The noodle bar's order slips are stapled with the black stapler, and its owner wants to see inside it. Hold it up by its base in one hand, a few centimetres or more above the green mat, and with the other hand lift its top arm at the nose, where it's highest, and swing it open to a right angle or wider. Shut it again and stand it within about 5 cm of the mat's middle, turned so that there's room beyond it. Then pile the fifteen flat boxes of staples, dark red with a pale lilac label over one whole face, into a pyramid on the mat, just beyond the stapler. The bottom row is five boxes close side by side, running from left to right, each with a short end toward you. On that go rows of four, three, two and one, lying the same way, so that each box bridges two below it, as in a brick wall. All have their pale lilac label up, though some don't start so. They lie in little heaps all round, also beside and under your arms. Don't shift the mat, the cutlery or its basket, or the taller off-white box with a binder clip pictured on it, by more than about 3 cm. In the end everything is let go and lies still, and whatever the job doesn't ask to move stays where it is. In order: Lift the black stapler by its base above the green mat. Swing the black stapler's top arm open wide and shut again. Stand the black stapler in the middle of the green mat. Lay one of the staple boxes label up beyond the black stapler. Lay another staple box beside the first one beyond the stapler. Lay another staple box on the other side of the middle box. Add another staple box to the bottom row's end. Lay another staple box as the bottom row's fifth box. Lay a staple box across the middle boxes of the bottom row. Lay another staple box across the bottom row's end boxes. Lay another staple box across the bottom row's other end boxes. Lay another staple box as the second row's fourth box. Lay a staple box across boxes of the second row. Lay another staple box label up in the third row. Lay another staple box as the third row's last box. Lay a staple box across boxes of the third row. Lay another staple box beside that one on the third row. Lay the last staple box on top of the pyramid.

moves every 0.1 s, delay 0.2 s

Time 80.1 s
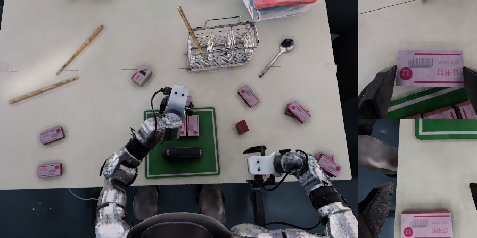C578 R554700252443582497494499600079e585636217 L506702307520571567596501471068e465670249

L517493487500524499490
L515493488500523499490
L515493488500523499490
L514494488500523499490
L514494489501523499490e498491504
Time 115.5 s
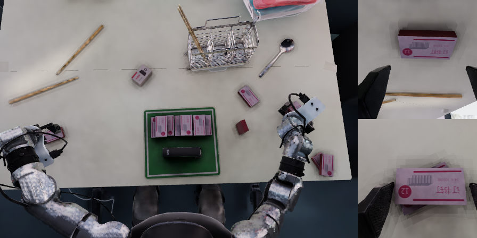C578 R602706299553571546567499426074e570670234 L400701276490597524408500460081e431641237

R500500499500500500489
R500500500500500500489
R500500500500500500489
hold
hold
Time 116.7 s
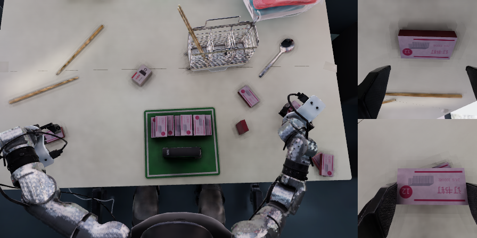C578 R598700298548571552575498434068e572670232 L400701276490597524408500460081e431641237

R464485499501476501490
R464487498500476500490
R464487498500476500490
R463488497500476501490
R463490496500476501490
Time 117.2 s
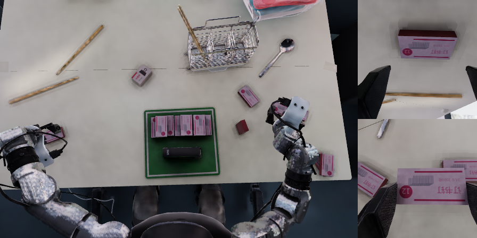C578 R582694297526571565593498464068e574669227 L400701276490597524408500460081e431641237

R464490496500476501490
R464490495499476501490
R464492495499476500490
R463494496499476501490
R465497496500477500490e507486500
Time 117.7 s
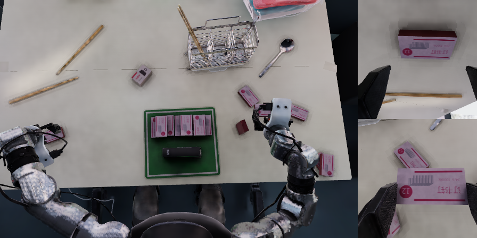C578 R567689295501571571600499499068e577666226 L400701276490597524408500460081e431641237

R468499496500478500490e507485500
R467500497500478500490
R465501498500477501490
R467501498501477500490
R469502497501478500490
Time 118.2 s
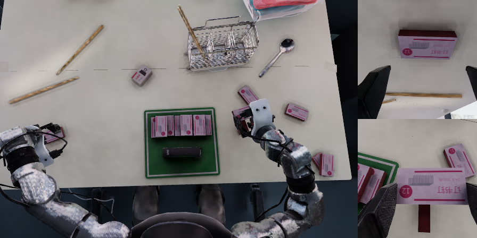C578 R550688292474571565593501536068e579661227 L400701276490597524408500460081e431641237

R469503497501478499490
R468503498500478499490
R469503498500478499490
R469504498500478500490
R469506497500478500490
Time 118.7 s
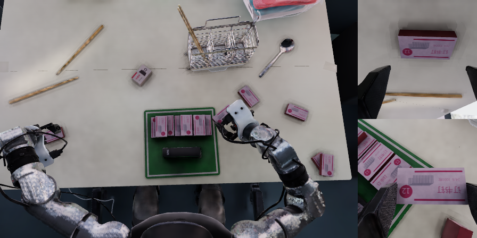C578 R535689290453571552575501567068e578658232 L400701276490597524408500460081e431641237

R468505498500478500490
R468504498500478500490
R469505498500478500490
R469505498501478500490
R469505499501478500490
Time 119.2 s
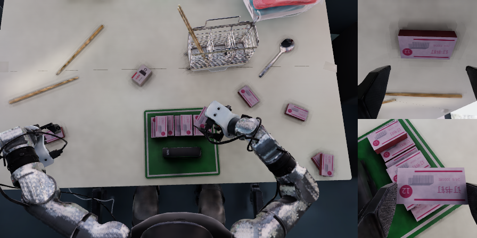C578 R520691287437571532547501588068e574657239 L400701276490597524408500460081e431641237

R469504499501478500490
R470504499500478500490
R481503501500486500490
R484502502501488500490
R484501501501488500490
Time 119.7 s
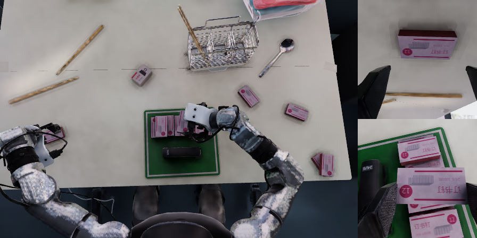C578 R506692285430571509514502599068e566657247 L400701276490597524408500460081e431641237

R481499501502487501490
R488500502501492500490
R494503503501496501490
R498505504
R499506504
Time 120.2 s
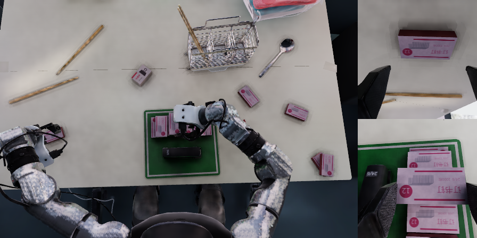C578 R500694284430571497498502600068e560657251 L400701276490597524408500460081e431641237

R499506503
R498506503
R498506503
R499505503
R499502503
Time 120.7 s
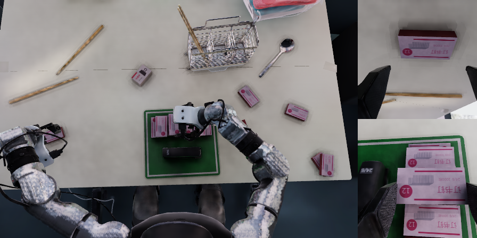C578 R499698284430571496496502600068e559658251 L400701276490597524408500460081e431641237

R499499503
R498498503
R499498503
R498498503
R498497503
R499498503
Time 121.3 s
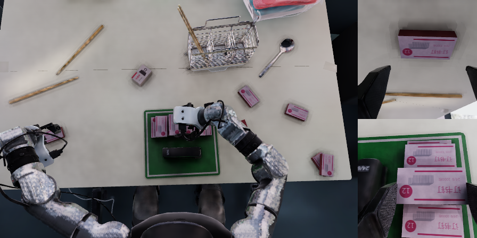C578 R499699284430571496496502600068e559659251 L400701276490597524408500460081e431641237

R499497502
R499498501
hold
hold
hold
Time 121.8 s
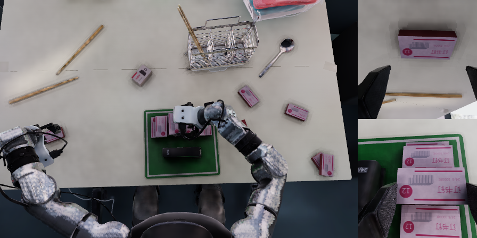C578 R499699284429570497497501600068e559660251 L400701276490597524408500460081e431642237

hold
R500506499501501499490 L501513501500501500500
R500512497502501499490 L501526501501503501500
R500512497 L500527501
R500507497 L501520504
R500509499 L503510505
R501515499 L500505502
R501516499
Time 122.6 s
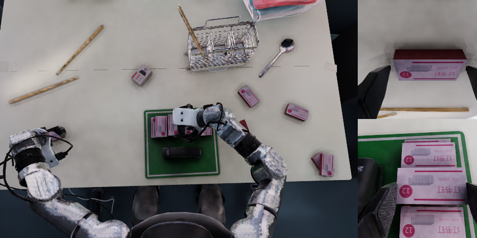C578 R499701284429571499498499600068e559661250 L401710276489597524407499463081e431646237

R501513499
R501508499
R501505499
R502504498499500500514 L499500500500499500474
R502504498499500500513 L499500500500500500474
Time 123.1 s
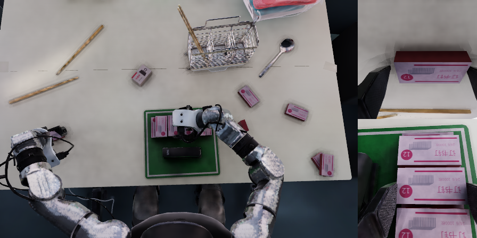C578 R499705284429570499498499600068e558663250 L401710277489596525407499463081e431647238

R501504498499500500509 L500500500500500500484
R502503498 L500500499500500500488
R501503498 L500500499500500500488
R501502499 L501500500500500500488
hold
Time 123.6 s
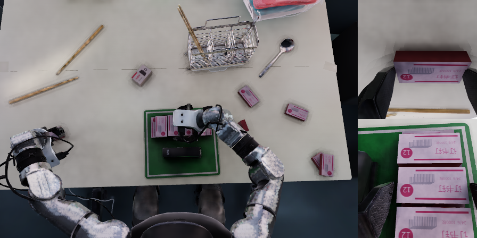C578 R499706284429570499498499600079e558663249 L401710277489596525408499462068e431647237

hold
R500487500 L501490501
R500474500 L500481501
R508474500501506501463 L515481501500495500490
R514481498501512502463 L529489499499490500490
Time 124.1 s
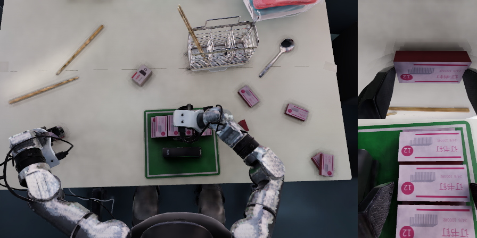C578 R500705284430571499498499600079e559662249 L401708277490596526408500462068e431646236

R518488498501514503476 L543493503500488497490
R518488498501515503494 L549493506500487497490
R519487500501515504500 L550491509502486497490
R519488500501515503500 L548491507502486497490
R519488500501515503500 L548491507502486497490
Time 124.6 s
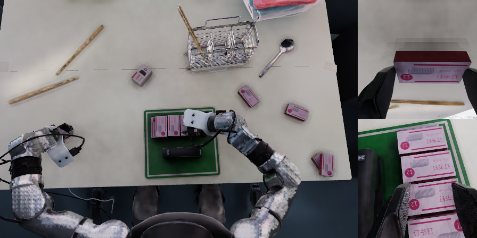C578 R507699284430570513515497599043e567660245 L411704277483596521415497447068e427641230

R520488500502515503500 L547490506502485498490
R520488500502515503500 L544490505501485498490
R521488500502515503500 L545491505501485498490
R521488500502516503500 L545490505501485499490
R521489500502516503500e510502481 L543489505502485499490
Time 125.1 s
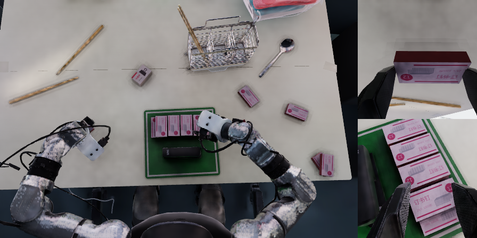C578 R516696284433568528535496593042e574659238 L428702279479596519427498432068e427641229

R521488500502516503500e508503481 L543488505502485499490e511512519
R523488501502516503500 L543488505502484499490
R523487501502515502500 L541487506503484499490
R523488501502515502500 L539487506504484500490
R524489500502516502500 L540486506504484500490
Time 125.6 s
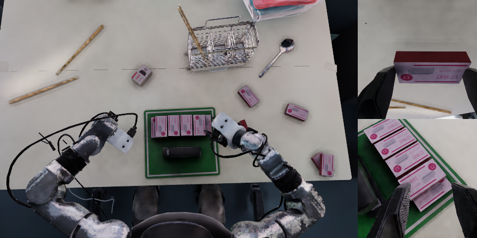C578 R526692284440565546558496581042e579660228 L448699280476596512445497416068e432646238

R524490500501516503500 L539488505503485500490e531486528
R523489500502515503500 L538491502501484500490
R524489500502515502500 L538495498499483500490
R524490500502515502500 L537494500500483500490
R524489500502516502500 L536492502500483500490
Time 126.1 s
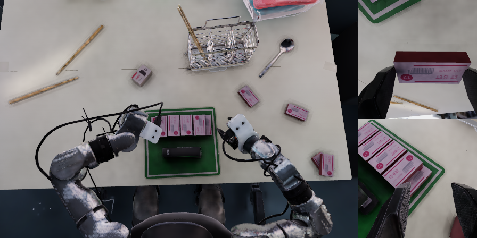C578 R536688284450562560576497565042e582659221 L467695283473596509464499407068e445644250

R525490499501516502500 L538493502500483499490
R524490499501516502500 L538492503500484499490
R523491499501515501500 L536491503501484499490
R521492498501513501500 L532491504501486499490
R518495498500511502500 L529492503501488499490
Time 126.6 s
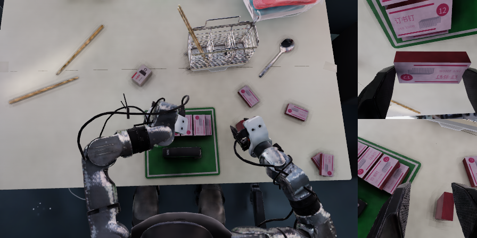C578 R546685284464560572589498546042e583659214 L484693283472596503486498401068e464640258

R515495498500509502500 L522493503501489499490
R512497499500508501500 L518493503501492500490
R508504498500505501500 L510499503501495500490
R504509498 L505503503
R502511499 L501506503
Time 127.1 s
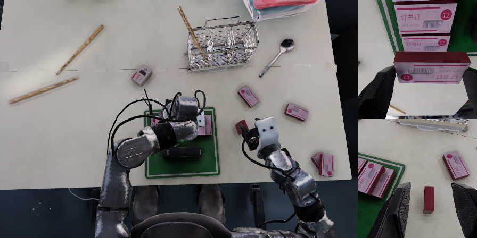C578 R552682284474558577594498533042e583659211 L494691284472596498501498400068e477638258

R502510499 L502506502e505497499
R502512498 L502506501e506495498
R503512498 L502506500
R503511499 L502505501
R503508499 L502502502
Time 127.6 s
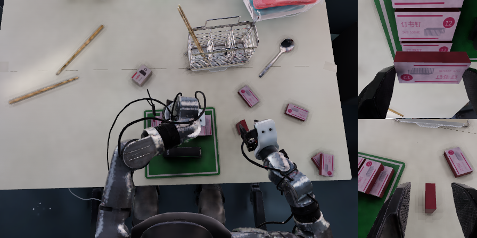C578 R552685284474557578595500532042e583661210 L494694284472596497503498400068e480639257

R502505499 L502500502
R502504498 L502499502
R502503498 L502498502
R503503498 L502498501
R503503498 L502498501
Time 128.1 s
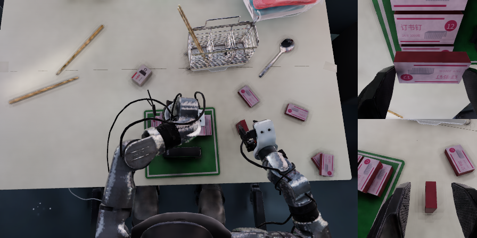C578 R552687284474557578595500532042e582662210 L495696284472596497503498400068e480639257

R502502499 L501498501
L501498501
L501498501
hold
hold
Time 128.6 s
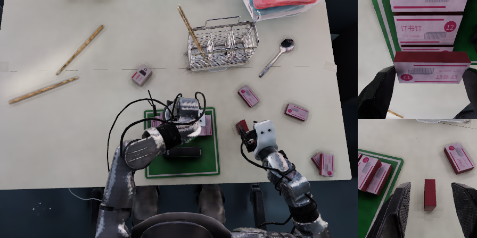C578 R553688284474558577595500532042e582662209 L495696284472596498503498400068e480639257

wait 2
R500513501 L502506500501500498490
R500526502501500501500 L502511500501499497490
R499535502 L502516499
R499535501 L500517500
R499529500 L500515501
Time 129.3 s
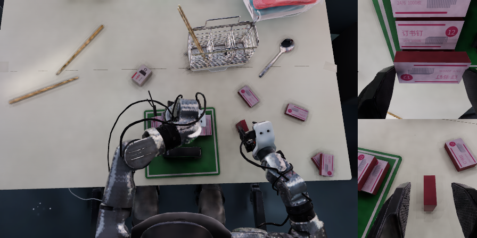C578 R553691284474557578595501531042e581664208 L496697285473596499502500400068e480640257

R499525499 L499511501
R498514499 L499507500
R498507499 L499504500
R498502499500499500464 L499502500499500500514e502497499
R498501499500499500464 L500502499499500500512e503497499
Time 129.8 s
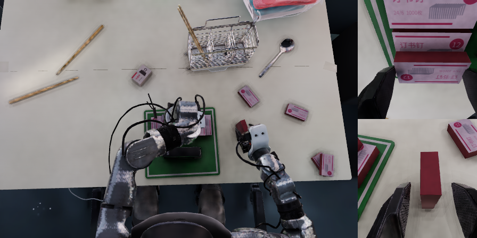C578 R553703285475557578595500530042e578669207 L496702285474597499503500400068e481644257

R497501499500499500478 L500502498498499500509
R497501498499499500493 L499503498
R497501499499499500493 L499502499
R497501499499499500493 L499502499
hold
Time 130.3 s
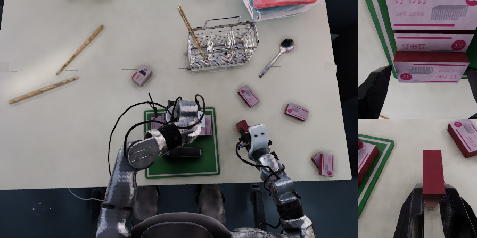C578 R553703284475557578595500531014e578669207 L496702285474597499503500400078e481643257

hold
L500487499
L500474499
R500491499500500500487 L498471497498496495500
R500481499 L497478493494492489500
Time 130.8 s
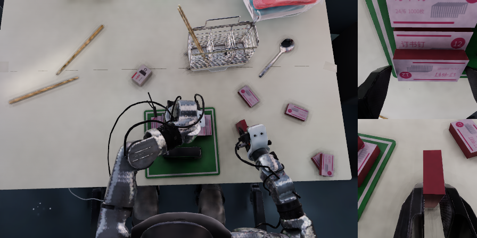C578 R553703284474557578595500531014e578669207 L495700285474597499504500400078e480642257

R491476499505494500490 L499483490492490485500
R481477498510487499490 L501481491492489484500
R473480497513481498490 L502480491492489483500
R472480497515480497490 L502480491492489483500
R471480496515479497490 L502480491492490483500e478486497
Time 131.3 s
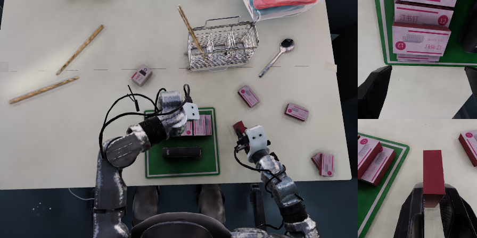C578 R548698282467555577591499541014e580667206 L493691283491599488517490402078e472635258

R471481496515479497490 L502480491492490483500e479486496
R471480496515479497490 L501480491492490483500
R471481495514479497490 L500482491492489484500
R471480495515479497490 L502480491492490483500
R470481494515479497490 L502480490492490483500
